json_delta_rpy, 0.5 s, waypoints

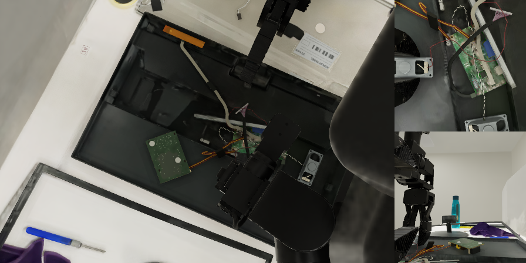R 205 -152 144, 0 99 11, 2 11 -99, 83. L 131 37 37, -1 -6 -100, -99 16 0, 29. Camera 178 127 980, 8 -16 -98, -91 -42 0

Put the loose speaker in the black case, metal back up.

{"right": {"position": {"x": -0.1, "y": 0.3, "z": 0.1}, "rotation": {"roll": -0.1, "pitch": -0.1, "yaw": 0.1}, "grip": 0.80}, "left": {"position": {"x": 0.4, "y": 1.7, "z": 11.3}, "rotation": {"roll": -3.7, "pitch": 0.9, "yaw": 0.0}, "grip": 0.51}}
